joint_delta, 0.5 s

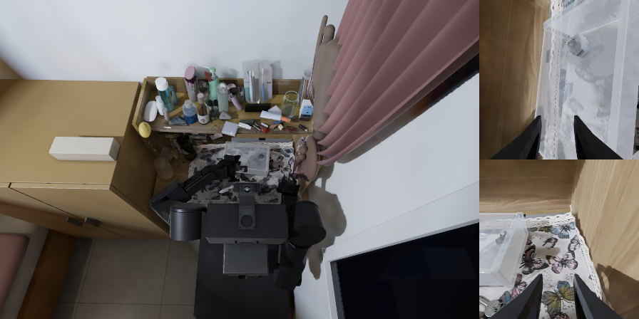R joints 24 -3 -3 -129 3 -2 36, 317 -221 137, 92 -10 -37, -10 -99 0, 30. L joints 26 -30 -50 110 -13 -30 -38, 419 34 123, 68 -52 -53, -63 -4 -77, 32. Camera -193 27 1303, 46 0 -89, 2 -100 1

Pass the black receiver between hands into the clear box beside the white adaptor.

L380481584557622594404501
